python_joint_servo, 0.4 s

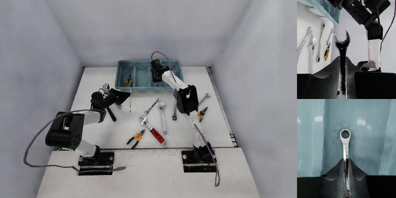R joints 25 146 131 -39 11 14, 562 -75 51, 61 7 -79, 11 -99 0, 10. L joints -8 91 29 53 39 -87, 353 121 166, 67 -73 -11, 11 -5 99, 12. Camera -109 9 852, 53 -2 -85, -2 -100 1
right.servo_j([0.433, 2.540, 2.286, -0.681, 0.193, 0.249])
right.gripper.move(0.010)
left.servo_j([-0.139, 1.585, 0.514, 0.917, 0.684, -1.513])
left.gripper.move(0.012)

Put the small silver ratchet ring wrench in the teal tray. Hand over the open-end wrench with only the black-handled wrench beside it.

right.servo_j([0.414, 2.580, 2.229, -0.517, 0.222, 0.257])
right.gripper.move(0.026)
left.servo_j([-0.154, 1.584, 0.506, 1.038, 0.667, -1.564])
left.gripper.move(0.000)
